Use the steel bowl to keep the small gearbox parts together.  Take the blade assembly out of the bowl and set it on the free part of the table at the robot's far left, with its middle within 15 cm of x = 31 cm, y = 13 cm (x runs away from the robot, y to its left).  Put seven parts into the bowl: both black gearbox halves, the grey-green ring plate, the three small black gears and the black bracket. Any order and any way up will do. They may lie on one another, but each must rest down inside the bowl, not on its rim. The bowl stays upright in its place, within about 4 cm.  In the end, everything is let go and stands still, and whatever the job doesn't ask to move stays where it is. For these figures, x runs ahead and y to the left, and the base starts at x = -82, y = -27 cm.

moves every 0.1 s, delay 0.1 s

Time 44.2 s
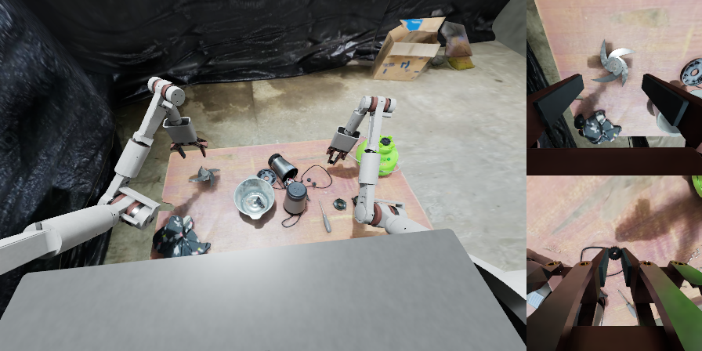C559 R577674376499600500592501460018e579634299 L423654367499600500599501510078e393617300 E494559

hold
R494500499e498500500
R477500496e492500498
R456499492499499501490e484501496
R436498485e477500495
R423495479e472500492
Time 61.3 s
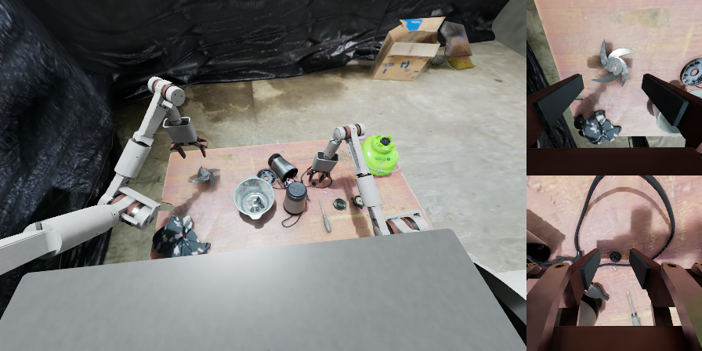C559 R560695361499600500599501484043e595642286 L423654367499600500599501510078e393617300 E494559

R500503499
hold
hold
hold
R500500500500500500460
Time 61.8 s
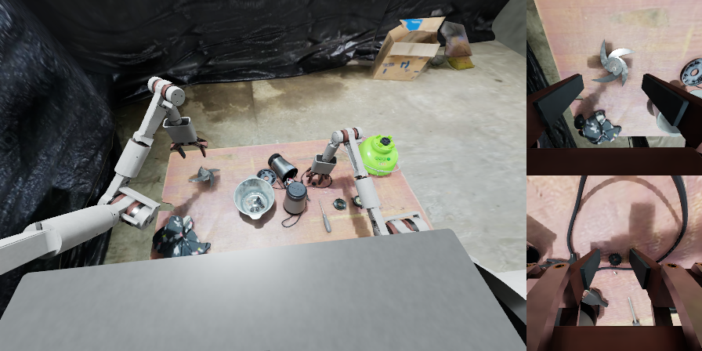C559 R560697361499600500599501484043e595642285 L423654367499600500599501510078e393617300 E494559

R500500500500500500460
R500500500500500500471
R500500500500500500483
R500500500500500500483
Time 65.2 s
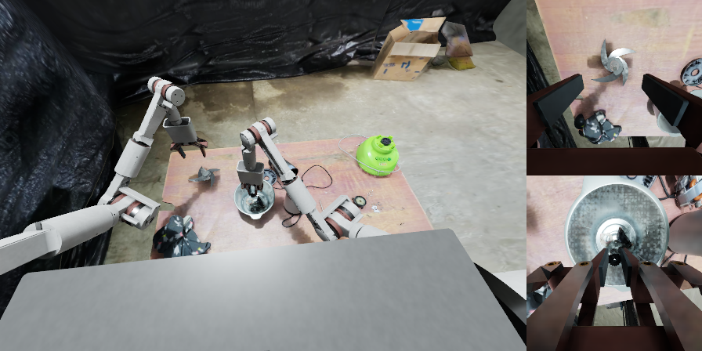C559 R485670333498600500599501485018e547632284 L423654367499600500599501510078e393617299 E494559

R503571501e516517481
R505559497e513513484
R505526496e506506493
R502505498
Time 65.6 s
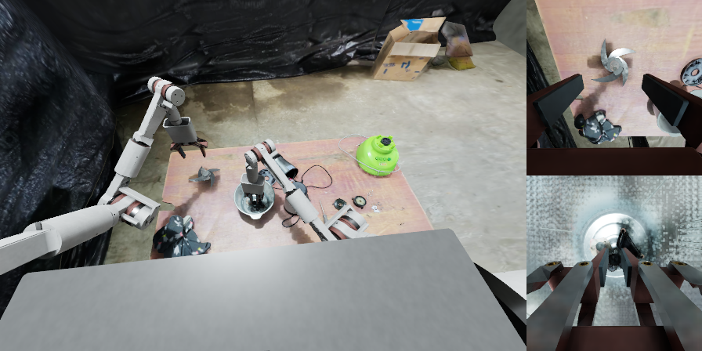C559 R487692332499600499599501485018e551636279 L423654367499600500599501510078e393617299 E494559

hold
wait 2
R500500500500500500514
R500500500500500500509
R500500500500500500507
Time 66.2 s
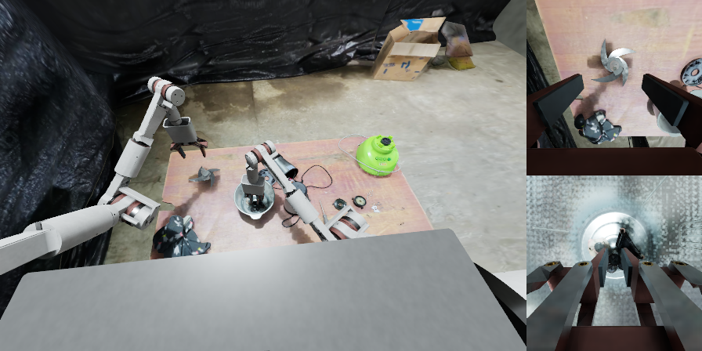C559 R487692332499600499599501485026e551636279 L423654367499600500599501510078e393617299 E494559

hold
hold
hold
R500485500
R500470500
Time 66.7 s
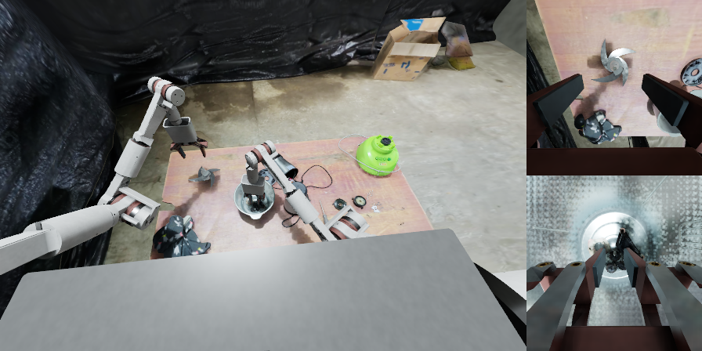C559 R488690332500600499599500485027e551636280 L423654367499600500599501510078e393617299 E494559

R499466502
R499468501e502492521
R499469501e505491524
R500469503
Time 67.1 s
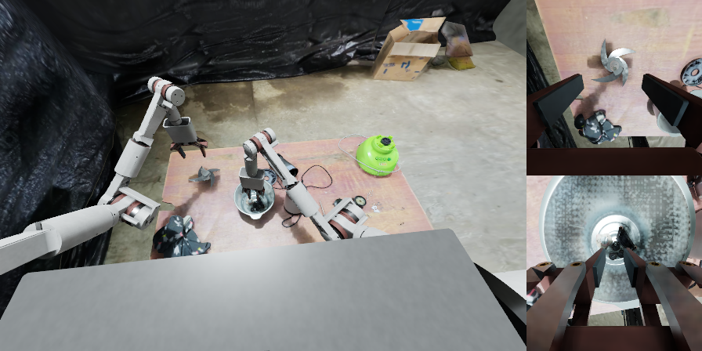C559 R487675332499600499599501485027e550633286 L423654367499600500599501510078e393617299 E494559

R511460502501492500540
R522452500500485500540
R532455501501484500540e524491532
R539459502501483500522e531492533
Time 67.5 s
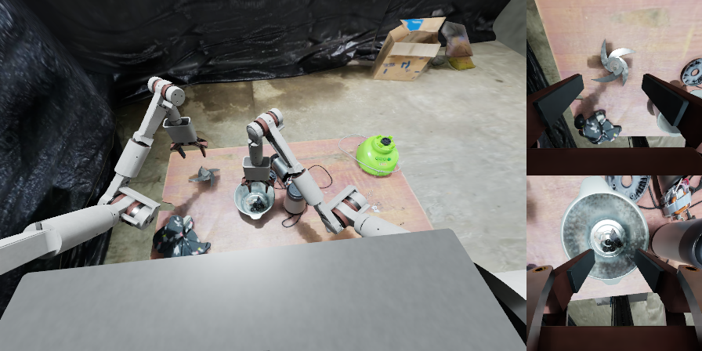C559 R493659331500600498600500500063e553629294 L423654367499600500599501510078e393617299 E494559

R545465503501483500509
R546468502501483500500
R547468501501483500500
R546468501501484500500
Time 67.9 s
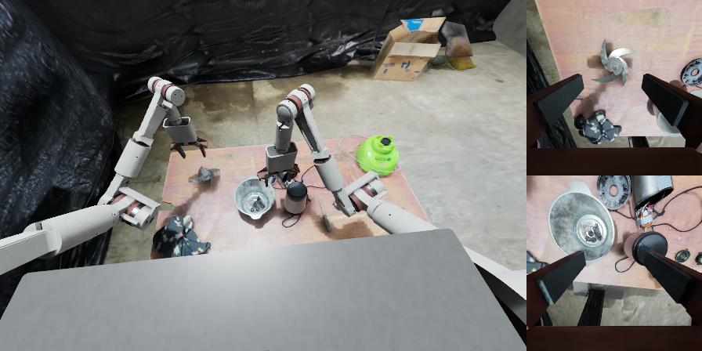C559 R515642331500600499595500531078e566626306 L423654367499600500599501510078e393617300 E494559

R526482502500492500500
R506496502
hold
hold
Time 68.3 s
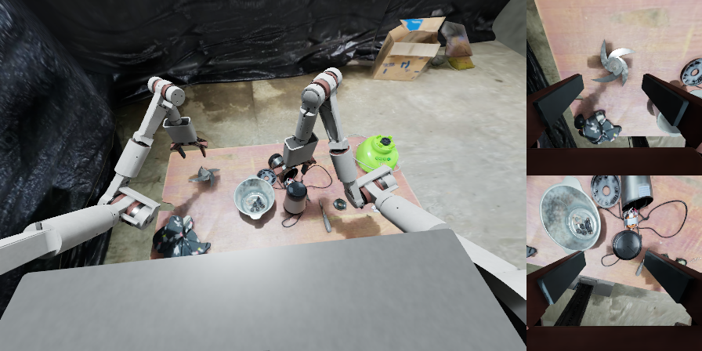C559 R522637332500600499593500538078e573625310 L423654367499600500599501510078e393617299 E494559

hold
R504504501500499501500e506503498
R516514505499497502500e521510494
R534527508498494502500e540517488
R550537508498492502500e557522480
R564543506499491502500e570522471
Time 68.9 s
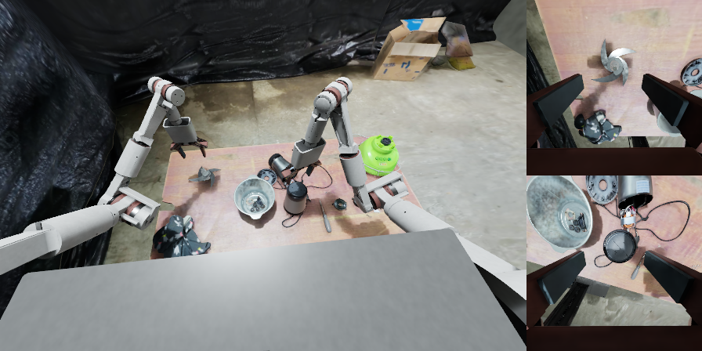C559 R531645334497600498589504545078e583629306 L423654367499600500599501510078e393617299 E494559

R575545501500490501500e578519462
R582542495500489499500e580512456
R585536490500489497500e579504453
R577527488501488497500e571496455
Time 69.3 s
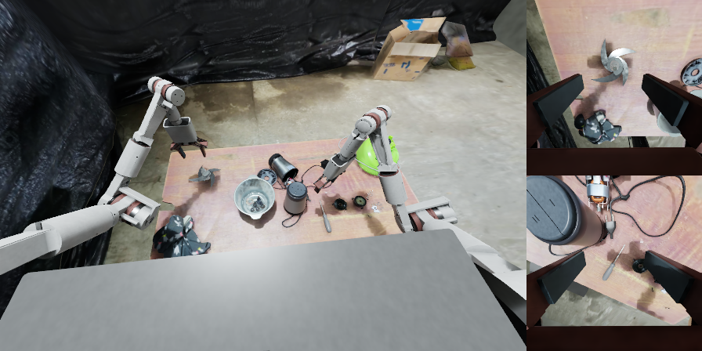C559 R566665335496600498578505562078e618635289 L423654367499600500599501510078e393617300 E494559

R566519487502489497500e560491459
R553512488501492497500e546490467
R533507492500495498500e527492481
R513503497e511497492
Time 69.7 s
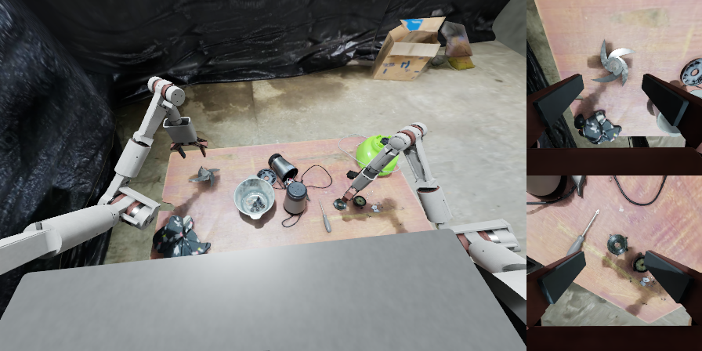C559 R588671331499600499569501572078e638633277 L423654367499600500599501510078e393617300 E494559

R503500499
hold
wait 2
R498515502e499503494
R494547505e498508482
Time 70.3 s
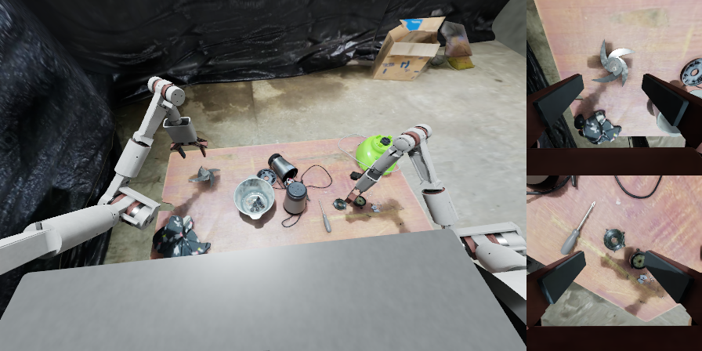C559 R588672332499600500569501572078e640633273 L423654367499600500599501510078e393617300 E494559

R494572502e497511472
R497562496e497508476
R500527494e499503489
R501506496
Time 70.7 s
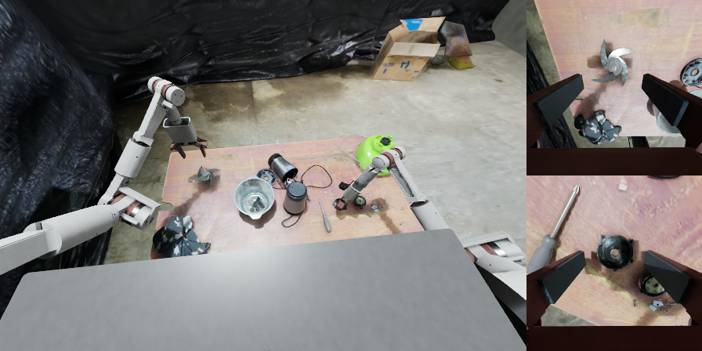C559 R587695331499600499569501573078e639636266 L423654367499600500599501510078e393617300 E494559

R500500500
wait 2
R501503500e500500499
R502510501e500501497
R502512501e500501496
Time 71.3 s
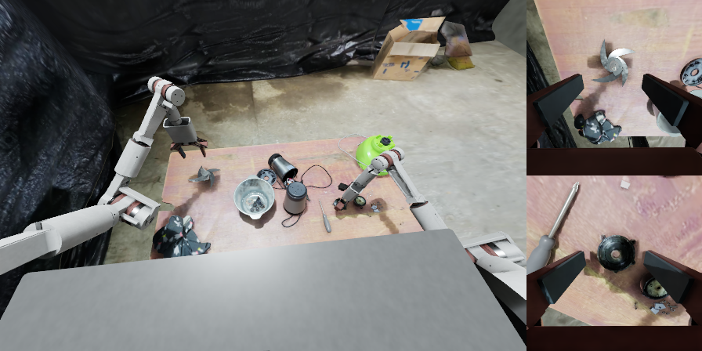C559 R587696332499600500569501573078e639636265 L423654367499600500599501510078e393617300 E494559

R502506499e500500498
hold
hold
hold
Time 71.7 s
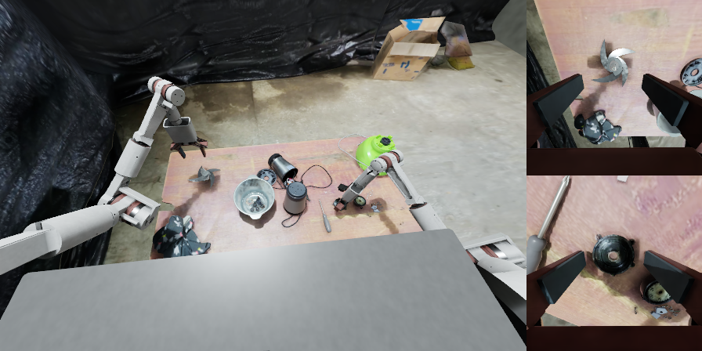C559 R587698332499600499569501572078e639636264 L423654367499600500599501510078e393617300 E494559

hold
R499500500500500500460
R500500500500500500460
R500500500500500500460
R500500500500500500460
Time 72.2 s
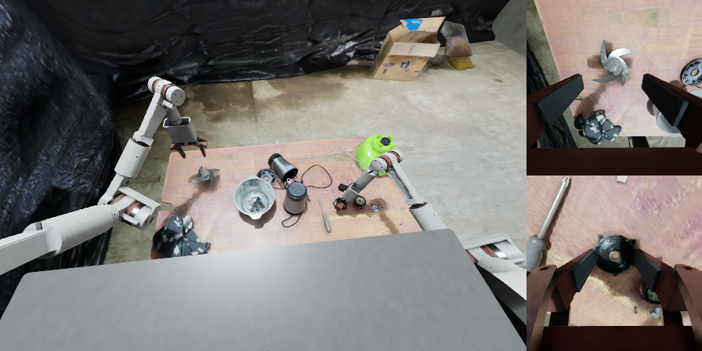C559 R587698332499600500569501572054e639636264 L423654367499600500599501510078e393617300 E494559

R500500500500501500460
R500500500500500499460
R500487500
R499475500
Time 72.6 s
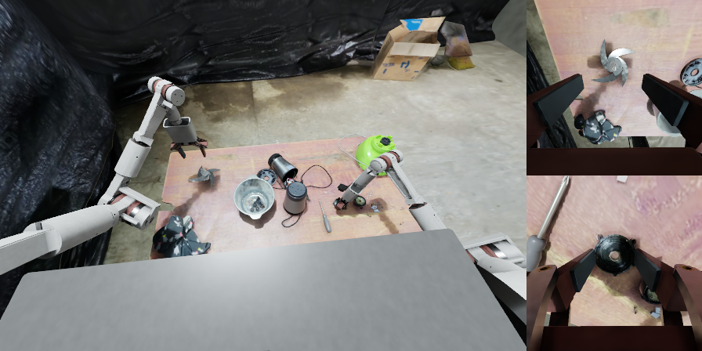C559 R588697331500600498568501573054e639636266 L423654367499600500599501510078e393617300 E494559

R500470501
R500468502
R489460503
R477452503
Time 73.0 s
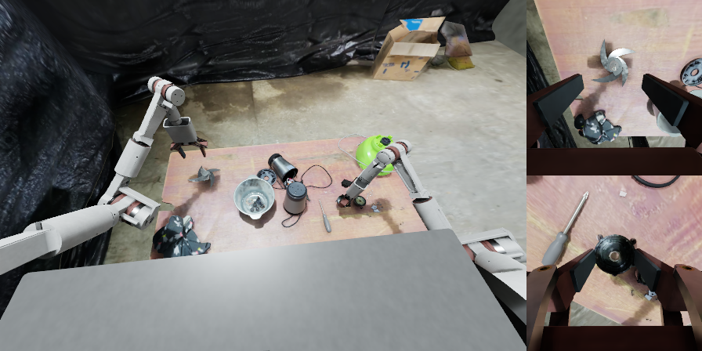C559 R587682331501600498569501573054e636635273 L423654367499600500599501510078e393617300 E494559

R464454504
R458458504
R454462504
R451465504
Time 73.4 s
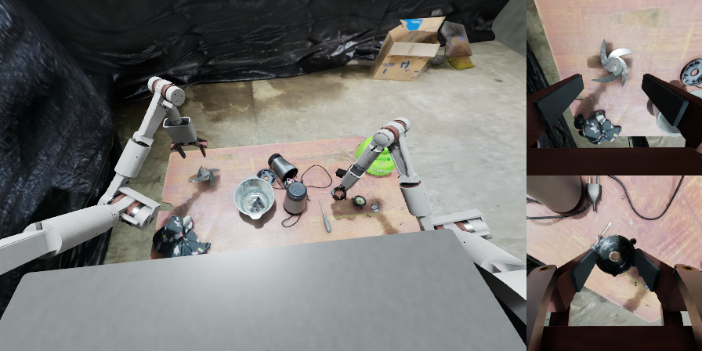C559 R570664331500600498569501572054e622635288 L423654367499600500599501510078e393617300 E494559

R450466503
R451467503
R472481502
R491494501
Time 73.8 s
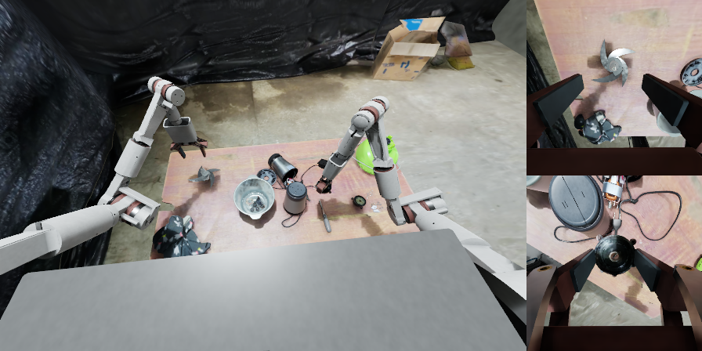C559 R552651333499600500568501573054e605634300 L423654367499600500599501511078e393617299 E494559

hold
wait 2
R491501502500501500490e493500501
R465504507499502502490e474500506
R434508511498501503490e451498509
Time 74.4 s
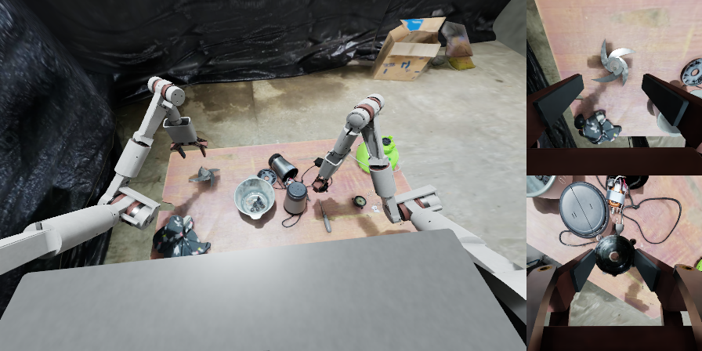C559 R547653333499600499570502571054e596633302 L424654367499600500599501510078e393617300 E494559

R412509509497500503490e434494510
R401509504e425489507
R398507498500499499490e422484503
R411504491502498498490e431482499
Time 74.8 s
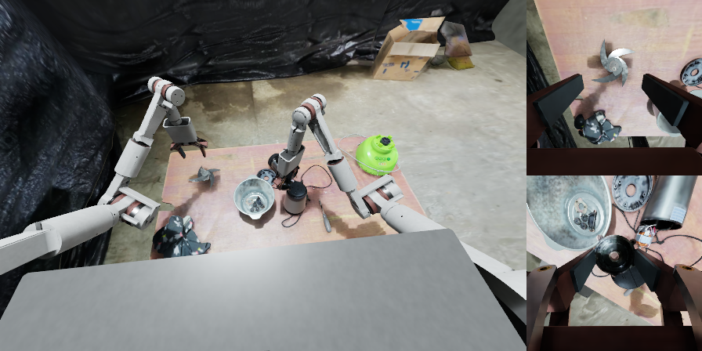C559 R507657336497600496571505571054e571629304 L423654367499600500599501510078e393617299 E494559

R430502489503497498490e446483496
R457500491502498498490e466488496
R483499496e486495498
R497499499
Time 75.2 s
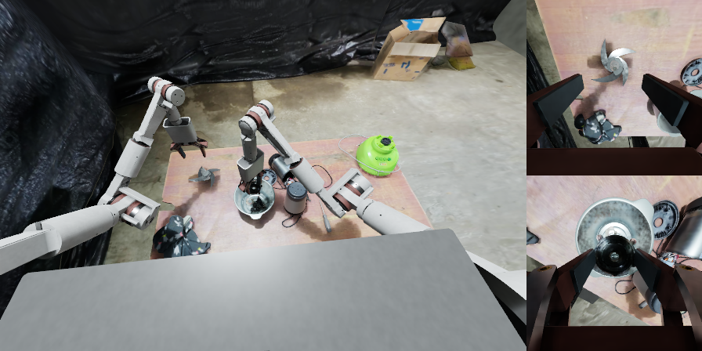C559 R487658332499600499569501573054e554624303 L423654367499600500599501510078e393617299 E494559

hold
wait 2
R499510501e502503497
R497535502e508512490
R497563501e513520482
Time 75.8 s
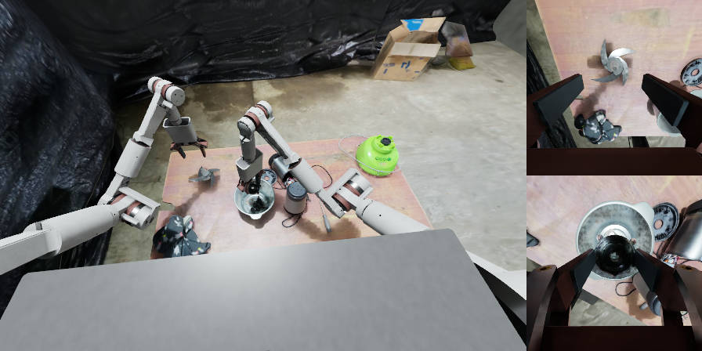C559 R485663333499600500569501572054e555626301 L423654367499600500599501510078e393617299 E494559

R501578498e516524476
R504572495e515521477
R506550493e511514484
R503519495e505506494
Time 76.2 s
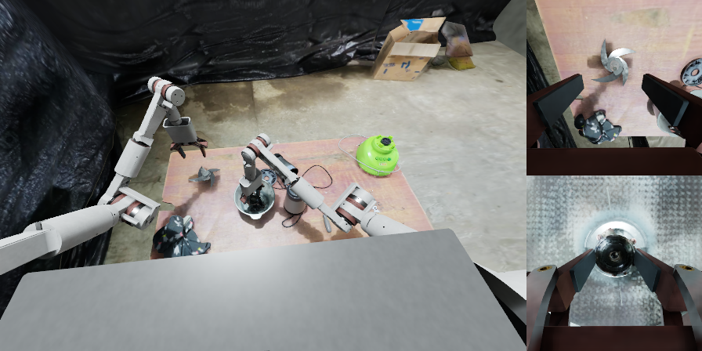C559 R486692332500600499569501572054e559633294 L423654367499600500599501510078e393617299 E494559

R501504499
hold
hold
hold
R500500500500500500514
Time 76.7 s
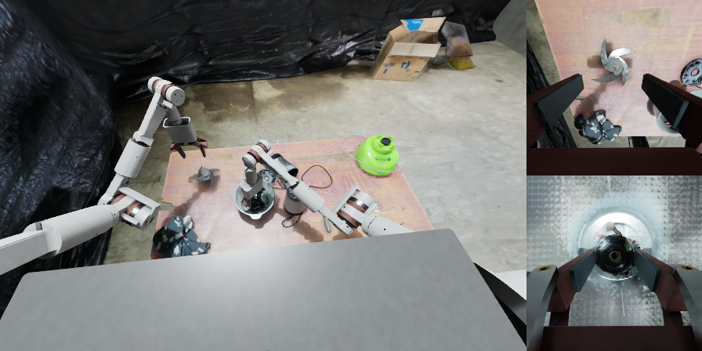C559 R486693332500600499569501572054e560634293 L423654367499600500599501510078e393617299 E494559

R500500500500500500509
R500500500500500500507
hold
hold
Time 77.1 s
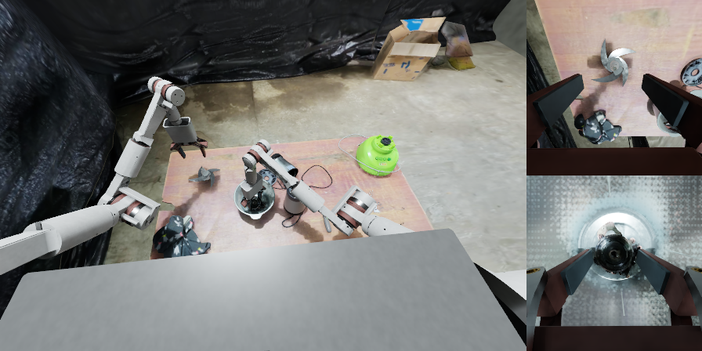C559 R486693332500600499569501572062e560634293 L423654367499600500599501510078e393617299 E494559

hold
R500485500
R500470500
R499461502
R499457501
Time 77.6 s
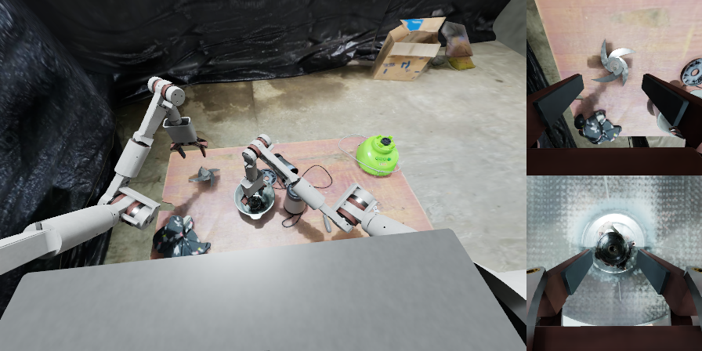C559 R487683332501600499569500572062e559632296 L423654367499600500599501510078e393617299 E494559

R498456501500500501516e496485520
R498456502500500501516e496483522
R512454504501507500511
R523451502501515500500
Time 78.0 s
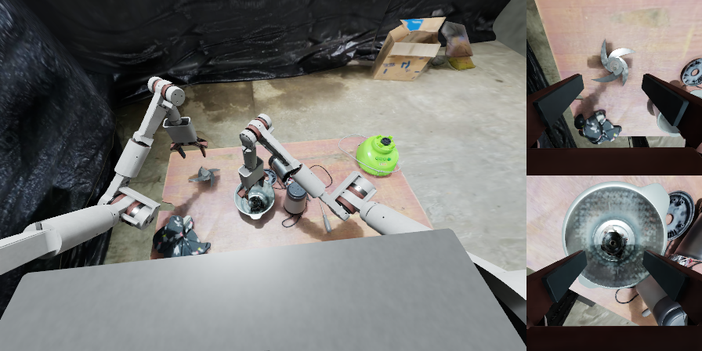C559 R489663332500600499572501569077e558627303 L423654367499600500599501510078e393617299 E494559

R531454501501517501500
R537460502500517501500
R542465502500517500500e517496513
R545467502501518500500e519496513
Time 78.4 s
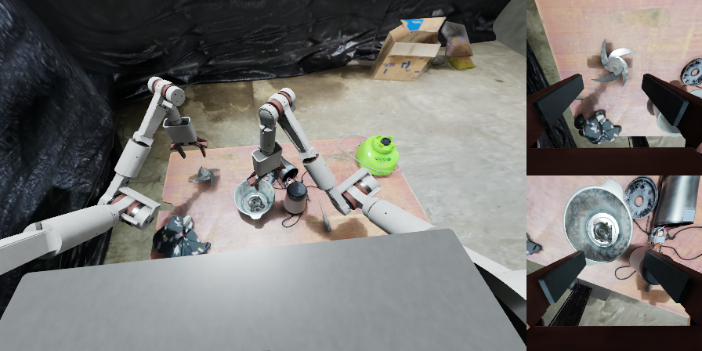C559 R505645332500600499588501548077e561624307 L423654367499600500599501510078e393617299 E494559

R546467503501518500500
R546467502500518501500
R526481502500510501500
R505496501
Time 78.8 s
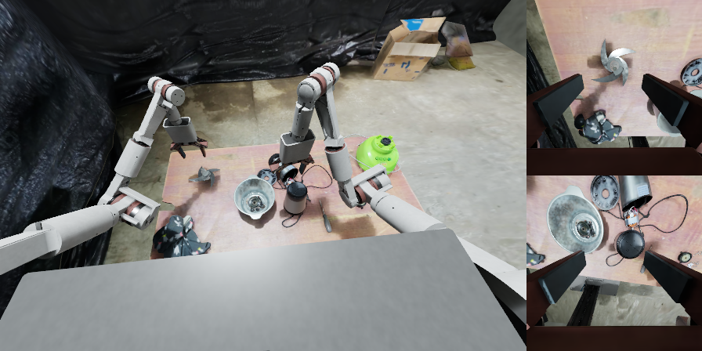C559 R522633333499600499597501526077e566623311 L423654367499600500599501510078e393617300 E494559

hold
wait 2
R501502502e502502498
R505509505499500503500e506509492
R512518509498502507500e513517483
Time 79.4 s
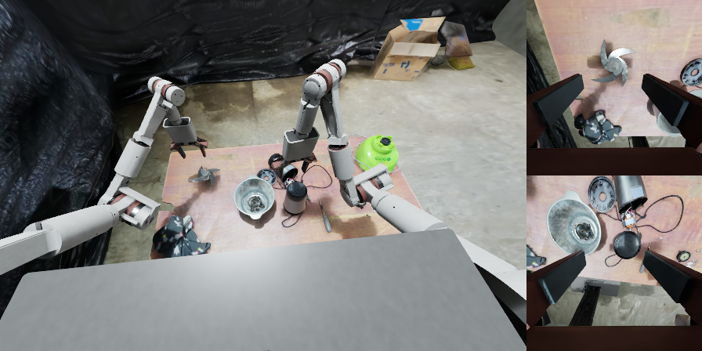C559 R521634334498600499596502527077e568624310 L423654367499600500599501510078e393617299 E494559

R522528514497504509500e519524475
R532536517497505508500e522527469
R547544518498507507500e527529462
R562551516499508506500e530530456
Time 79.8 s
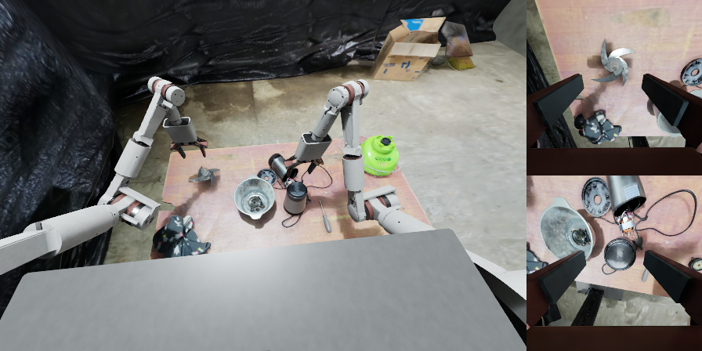C559 R534649342485599497597516521077e577635297 L423654367499600500599501510078e393617299 E494559

R578557510499509503500e533528451
R591559501500509498500e533524449
R598556491500508495500e532519448
R600550483500507493500e531514452
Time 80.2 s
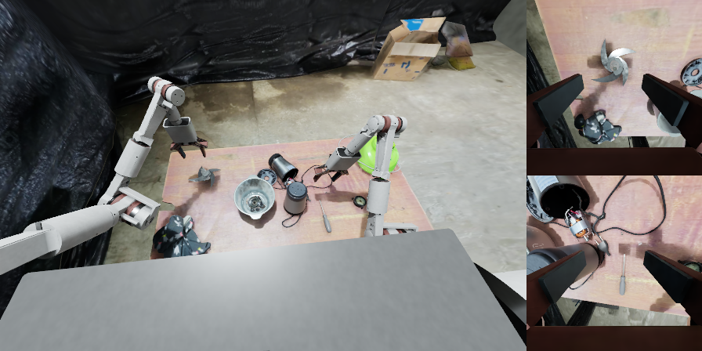C559 R571673345485599500598515510077e590644277 L423654367499600500599501510078e393617300 E494559

R599543476499506491500e529510455
R584531473498504491500e523505464
R565521476498503492500e517503472
R539512485499502495500e510501483
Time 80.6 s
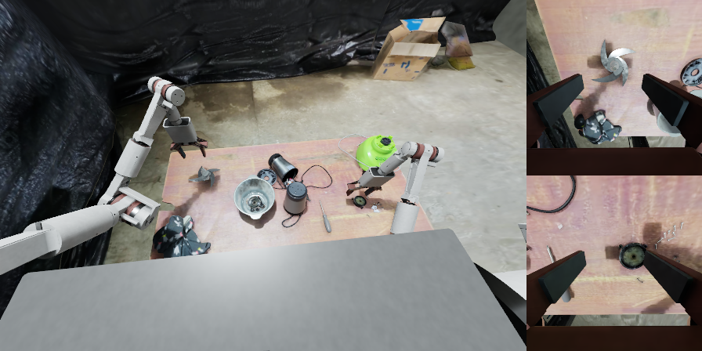C559 R607687336498600499600502503077e600648263 L423654367499600500599501510078e393617300 E494559

R513505493e503501492
R503501498
hold
hold
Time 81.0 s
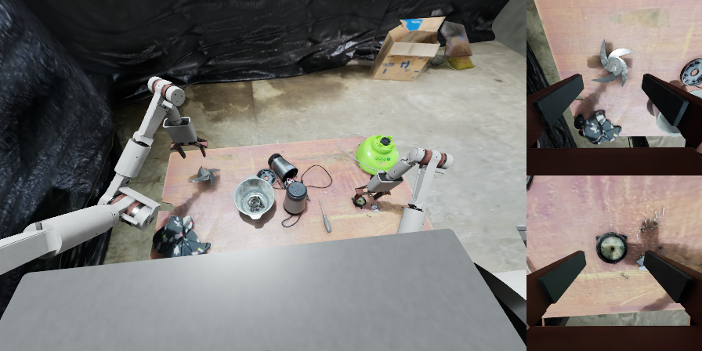C559 R611688335499600499600501502077e601648258 L423654367499600500599501510078e393617300 E494559

hold
R499510501e497501495
R496530501e493502488
R495533499e493502486
R496516497e496501493
R499504499
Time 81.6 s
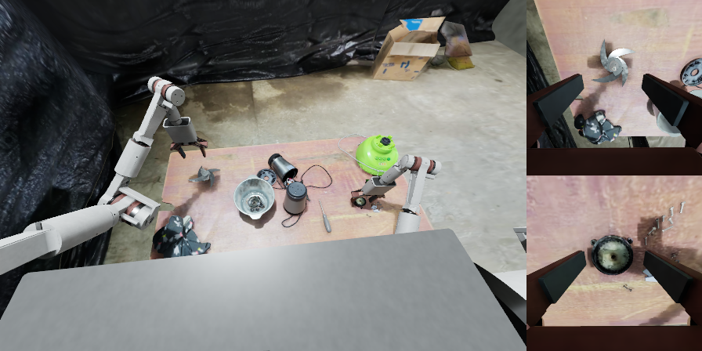C559 R611698335500600500600500502077e600649256 L423654367499600500599501510078e393617300 E494559

hold
hold
hold
R500500500500500500460
R500500500500500500460
